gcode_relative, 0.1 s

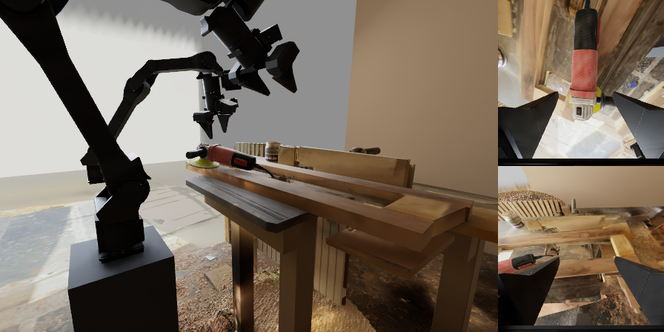R 349 -283 286, 78 0 -62, -1 -100 -1, 86. L 381 82 172, 18 11 -98, -87 -44 -21, 86. Camera -35 -710 216, 57 80 -19, 82 -58 0

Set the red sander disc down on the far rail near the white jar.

T2 G91 G1 X5.9 Y1.6 Z-23.8 A1.2 B2.2 C0.1 S86.0
